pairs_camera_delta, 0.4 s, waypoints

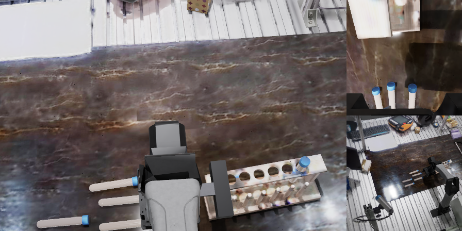R -53 172 748, -3 37 93, 11 93 -36, 42. Camera 805, 0 -50 -86

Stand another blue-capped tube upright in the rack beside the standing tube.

position x=+1 y=+37 z=+43 rotation rx=-8.9 ry=+0.5 rz=-0.3 grip=-1
